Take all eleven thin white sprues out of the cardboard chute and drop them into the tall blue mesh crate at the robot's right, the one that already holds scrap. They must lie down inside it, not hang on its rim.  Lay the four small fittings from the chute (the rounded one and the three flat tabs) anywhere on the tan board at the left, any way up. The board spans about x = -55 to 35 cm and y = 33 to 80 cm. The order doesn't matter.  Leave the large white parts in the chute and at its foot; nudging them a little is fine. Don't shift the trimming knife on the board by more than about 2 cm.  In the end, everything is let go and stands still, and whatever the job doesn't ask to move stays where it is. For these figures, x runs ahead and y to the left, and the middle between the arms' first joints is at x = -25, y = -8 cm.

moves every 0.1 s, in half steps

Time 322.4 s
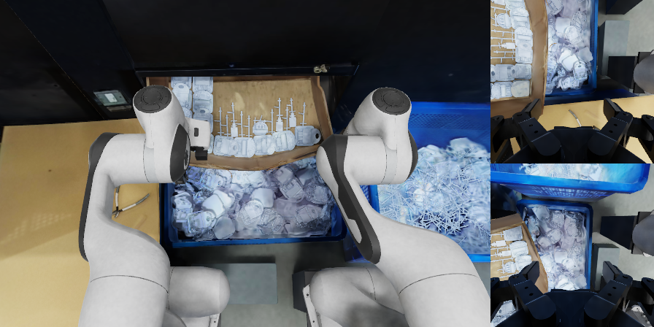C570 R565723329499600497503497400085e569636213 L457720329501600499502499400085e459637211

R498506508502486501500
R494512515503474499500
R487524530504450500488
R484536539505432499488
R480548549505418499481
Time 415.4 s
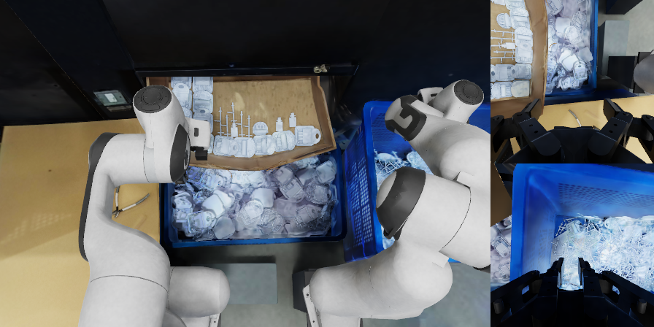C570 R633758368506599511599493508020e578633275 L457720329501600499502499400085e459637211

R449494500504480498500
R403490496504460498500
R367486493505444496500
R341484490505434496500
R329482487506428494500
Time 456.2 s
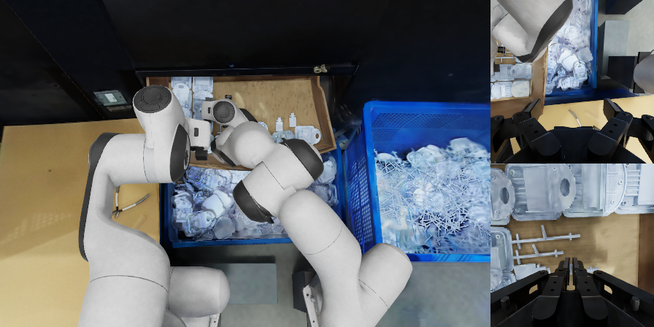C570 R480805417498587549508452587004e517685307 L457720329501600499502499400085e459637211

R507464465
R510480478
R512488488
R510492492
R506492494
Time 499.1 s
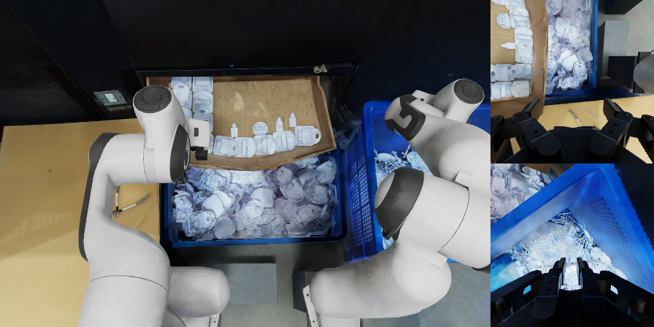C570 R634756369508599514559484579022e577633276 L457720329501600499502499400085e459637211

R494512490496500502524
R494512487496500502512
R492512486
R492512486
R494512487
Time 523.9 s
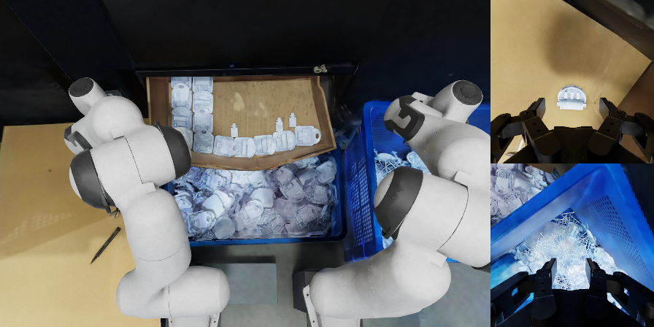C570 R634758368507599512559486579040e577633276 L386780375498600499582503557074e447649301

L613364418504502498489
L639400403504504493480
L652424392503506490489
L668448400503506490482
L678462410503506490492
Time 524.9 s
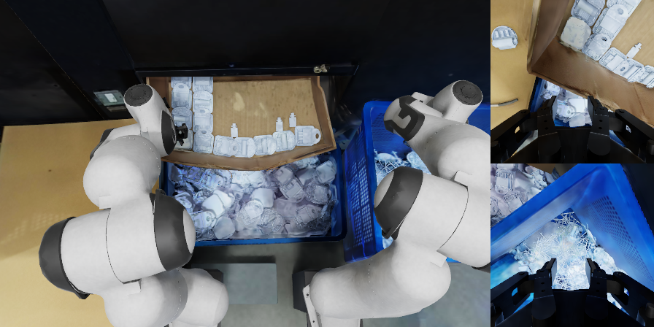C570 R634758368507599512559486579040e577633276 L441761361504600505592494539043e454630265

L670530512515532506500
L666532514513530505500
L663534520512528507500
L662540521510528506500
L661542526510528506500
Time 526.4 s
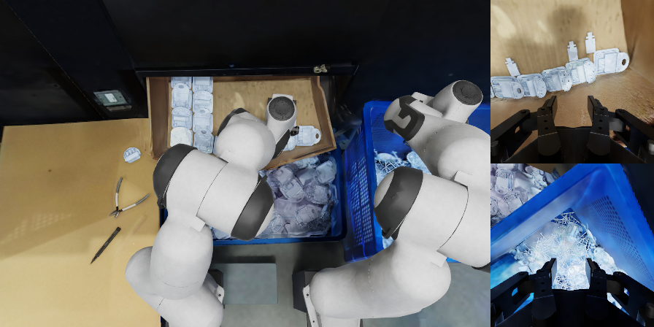C570 R634758368507599512559486579040e577633276 L528781383506596527599497489043e487647290

L588616615530484501500
L578618620530482501500
L569608615530484501500
L566598609528484500500
L558578595526488499500
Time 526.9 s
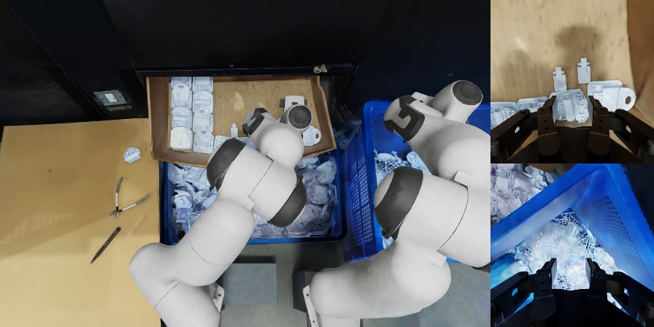C570 R634758368507599512559486579040e577633276 L539801401501592539600499499043e505670300

L554562581523488500500
L546542564520492498500
L539526551517494499500
L531510534513496498500
L522498522511496497500
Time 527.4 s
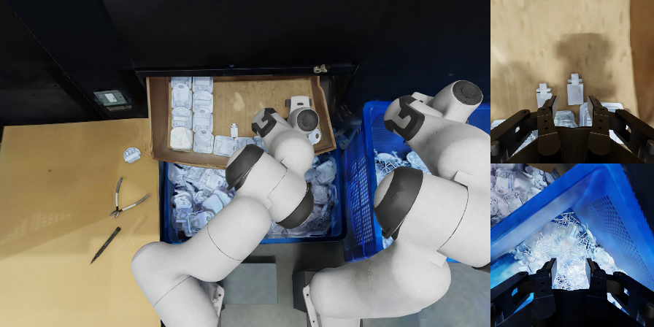C570 R634758368507599512559486579040e577633276 L544811410499589546600500503043e512685303

L515490514508498498500
L512488507508498498500
L511488504508498498500
L511488504507498500500
L511492502505498499500
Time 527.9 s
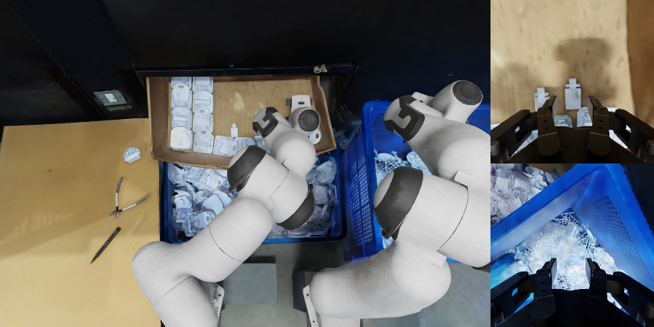C570 R634758368507599512559486579040e577633276 L545810411499588548600499504043e513686303

L507496500
hold
hold
L495502501
L496500500
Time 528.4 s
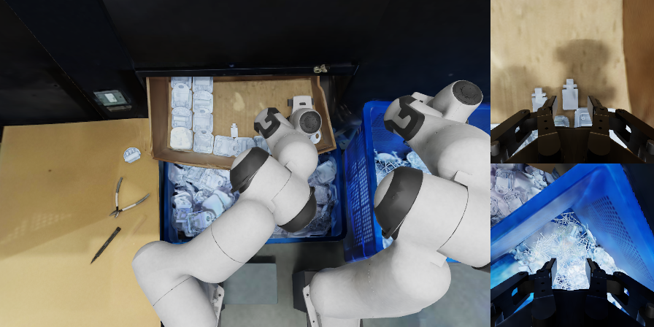C570 R634758368507599512559486579040e577633276 L546809412499587549600499505043e514686302

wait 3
L496502507
L495504516
L493512524499498497500
L494520529
L499524530
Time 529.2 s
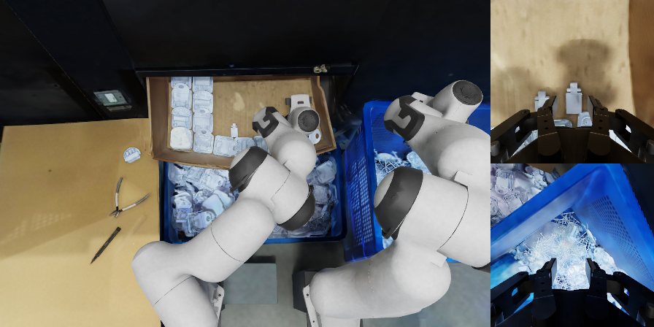C570 R634758368507599512559486579040e577633276 L544810414499587549600498506043e514687303

L504528525
L507528523
L509526519
L509518517
L507516516
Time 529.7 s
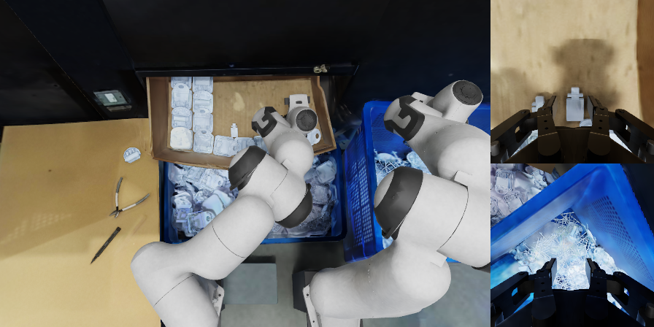C570 R634758368507599512559486579040e577633276 L544814416499587550600498506043e513692305

L507514516
L506514513
L506512510
L507510509
L507508509
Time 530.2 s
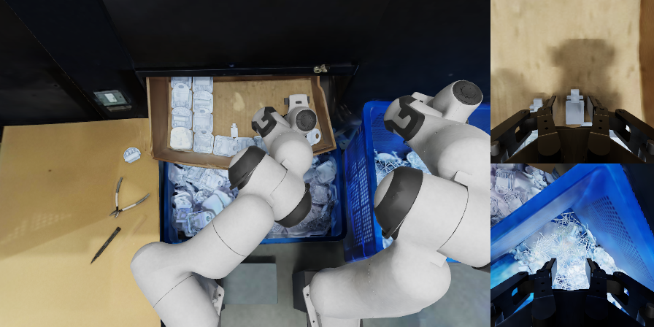C570 R634757368507599512559486579040e577633276 L544815417499587550600498506043e513693306

L505506508
L505506508
L503504506
L503504506
L502504504
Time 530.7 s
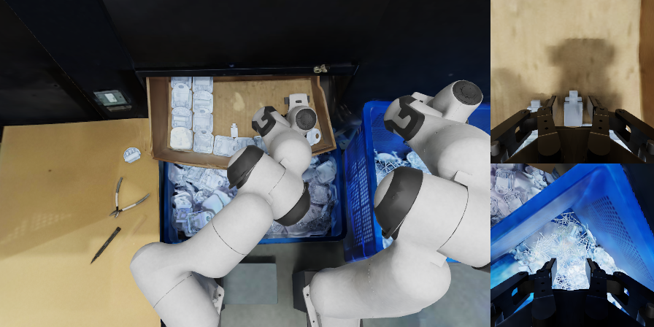C570 R634757368507599512559486579040e577633276 L545816418500587549600497507043e512694306

hold
hold
hold
hold
L498498499500500500460
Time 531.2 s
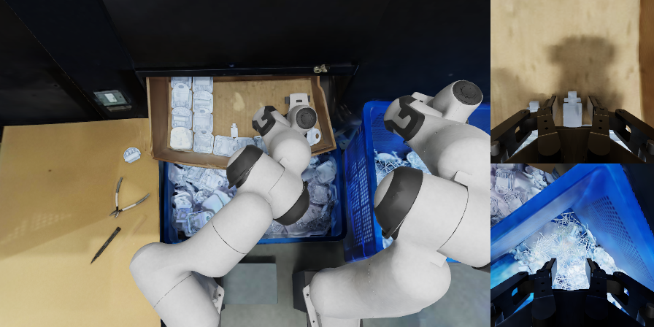C570 R634757368507599512559486579040e577633276 L545816418500587549600497505041e512695307

L498496499500500500460
L498498499500500500460
L501498498500500500475
L502500497500500500475
L499500497500500500475
L500490493
L501480487
L500460477
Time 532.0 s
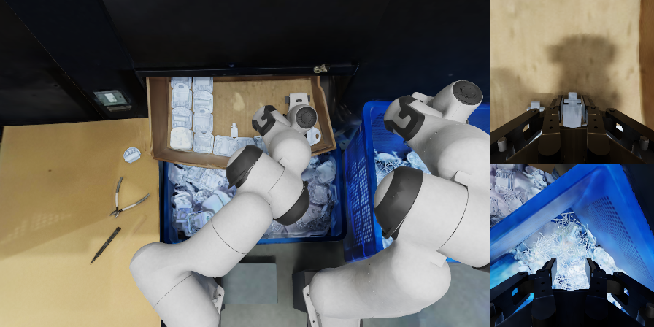C570 R634757368507599512559486579040e577633276 L545816418500587549600497506025e512693307

L500440465
L499428455
L493422449
L488438453
L483458462
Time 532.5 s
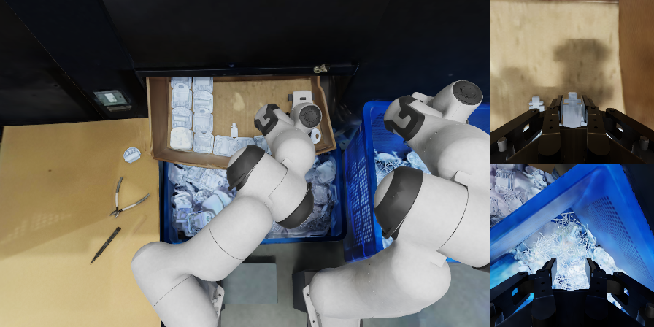C570 R634757368507599512559486579040e577633276 L547807415500587549600497505025e513686303

L481476470
L481486477
L483490481
L485488482
L489486484
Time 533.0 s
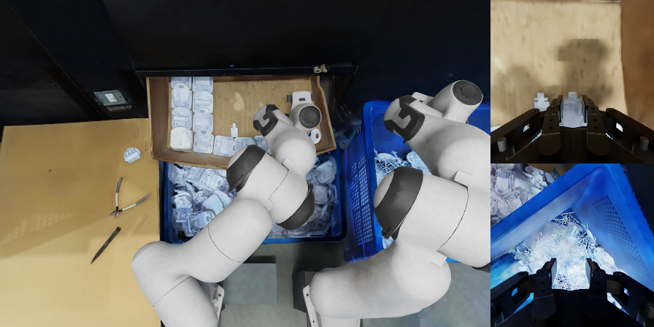C570 R634757368507599512559486579040e577633276 L546806413500587548600498505025e513684302

L492488486
L496492491
L498498496
hold
L501504503
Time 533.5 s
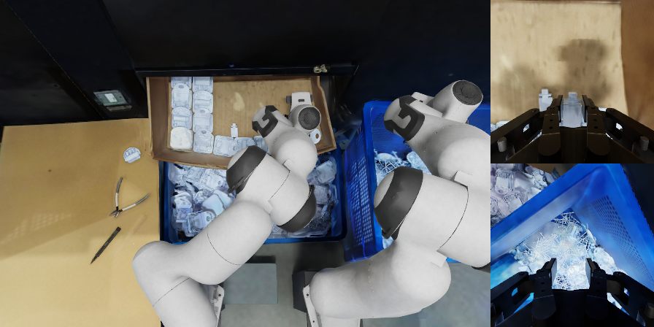C570 R634757368507599512559486579040e577633276 L545804411499588548600498506025e513681301

L502506504
L502504504
L502504504
L502504504
L502504504
L502504504
L502504504
L502504504
L502504504
L502504504
L502504504
L504502505
L504500505
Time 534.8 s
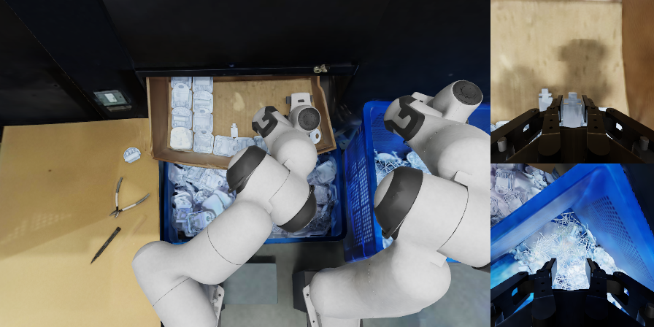C570 R634757368507599512559486579040e577633276 L545804411499587549600498505025e513682301

L502500504
hold
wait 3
L488490481496502500490
L478480459492506502490
L457462419482510503490
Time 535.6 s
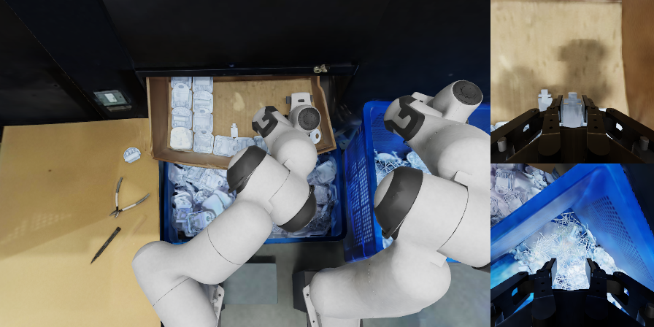C570 R634757368507599512559486579040e577633276 L544805411499588548600498505025e512680300

L439442380474516505490
L421422346466520506490
L409408328464524506490
L393406323462524505490
L380408327464526506490
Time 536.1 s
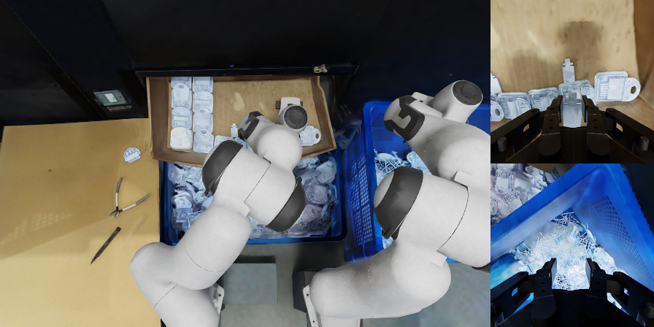C570 R634757368507599512559486579040e577633276 L532795392500594534600501497025e501661296

L361416346468510502490
L348424364472496500490
L337434387479484497490
L334442404481480496490
L333448417484476495490
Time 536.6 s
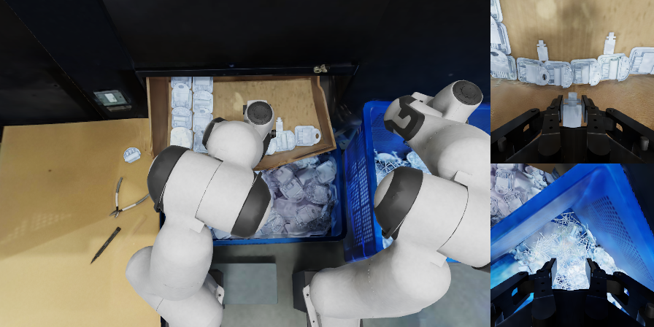C570 R634757368507599512559486579040e577633276 L503784377499598521600500506025e482643288

L333452425486476496490
L336452428487476495490
L338454428485476494490
L342454430486476492490
L343454431486476492490
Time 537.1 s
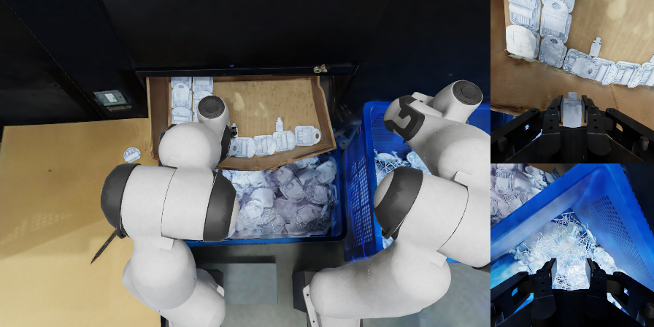C570 R634757368507599512559486579040e577633276 L470777372497599515597499526025e468636281

L348454431489476491490
L352456431489474491490
L354458432487474490490
L356460433487476490490
L355466442487474490490
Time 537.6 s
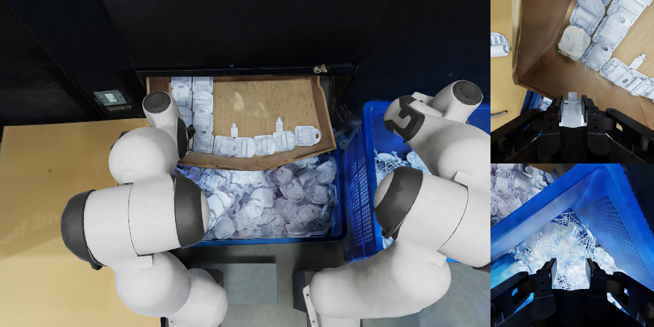C570 R634757368507599512559486579040e577633276 L437769365498600509589498545025e457632274

L356472452487470490490
L354484467490476494490
L353494481492484498490
L352512494493488500490
L349528504491490504490
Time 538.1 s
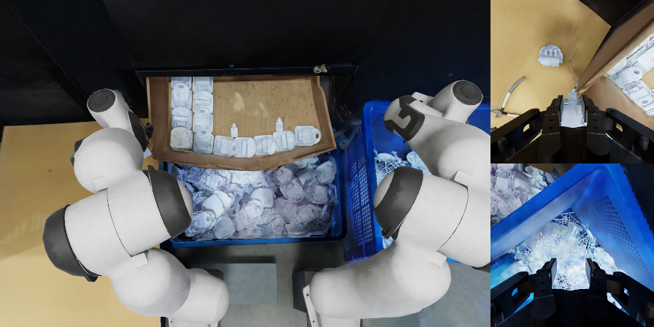C570 R634757368507599512559486579040e577633276 L406765362498600508580497560025e451633275

L348544513490490506490
L349554520490490506490
L349566524489488507490
L352574526489486507490
L374594525488490500490
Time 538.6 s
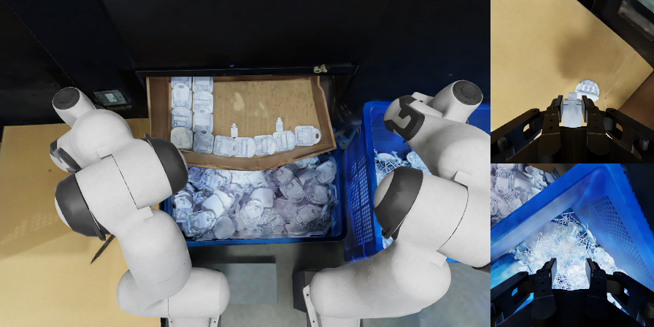C570 R634757368507599512559486579040e577633276 L376772366491599506572502569025e446643292

L393610523490496494490
L427622517491500488490
L453626512490504485490
L480610507493506484490
L498590508495506485490
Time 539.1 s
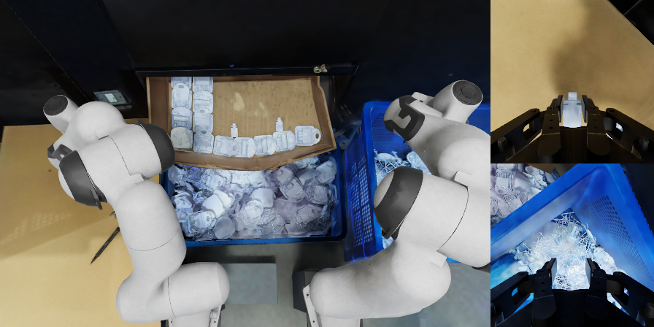C570 R634757368507599512559486579040e577633276 L362793368496600501571502571025e437658307

L506562506497506489490
L510538503498506492490
L511522502500504493490
L511514502501504494490
L510510499500504496490
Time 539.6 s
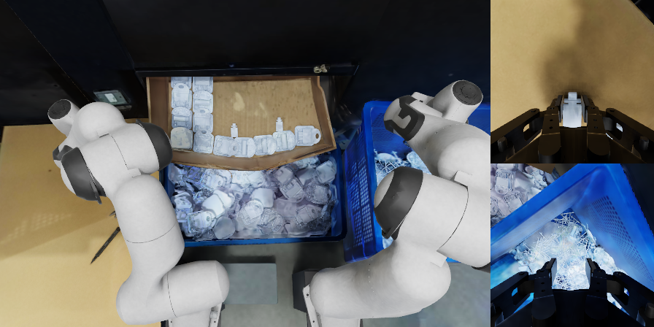C570 R634757368507599512559486579040e577633276 L363800369498600500571501571025e434664311

L508508498500504496490
L506506497500504496515
L506506497500504496515
L506506497500504496515
L506504497500506496507
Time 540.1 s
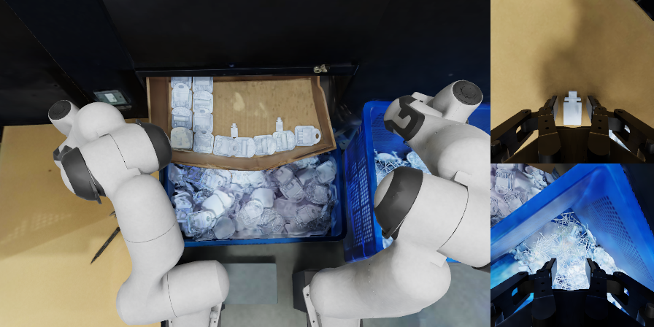C570 R634757368507599512559486579040e577633276 L363801369498600500571501570040e434664311

L508504498500506496500
L505502499
L505500499
L503500499
L503498499
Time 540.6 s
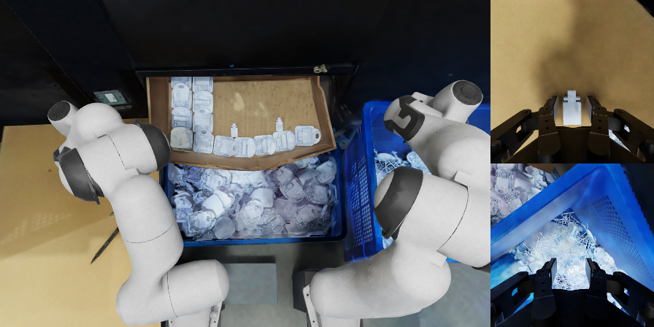C570 R634757368507599512559486579040e577633276 L363801369500600500573500569040e433665311

hold
hold
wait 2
L501472498501498503500
L501448498501498505500
L514404496502498508500
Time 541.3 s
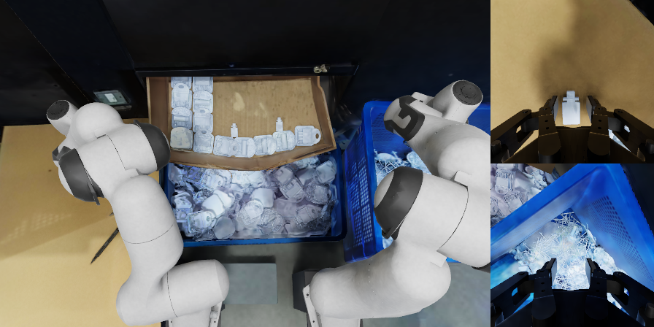C570 R634757368507599512559486579040e577633276 L363799370499600501573499569040e434663310

L529366490502498513500
L567354477502502513500
L602356465501504510500
L642384452502510501500
L667410441500514496500
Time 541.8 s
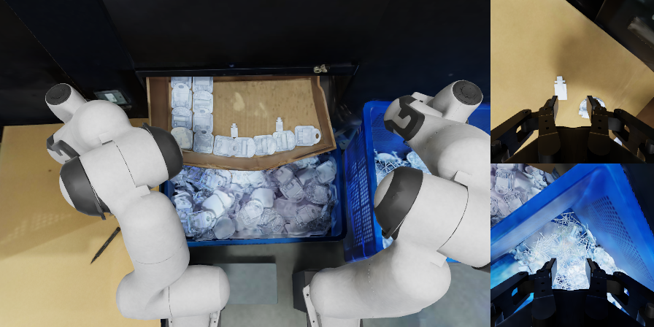C570 R634757368507599512559486579040e577633276 L370778372494600504575502566040e443649301

L680438435500516493500
L684452432500516493500
L686462438501516494500
L684468444503516495500
L684476456505516496500
